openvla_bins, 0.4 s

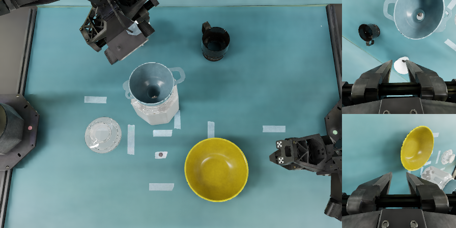R 233 95 646, -49 23 84, -87 -13 -47, 29. L -72 -170 638, 34 20 92, -81 57 17, 28. Camera 779, -4 -28 -96

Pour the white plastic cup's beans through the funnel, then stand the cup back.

134 123 118 128 128 128 124 109 106 150 119 121 114 122
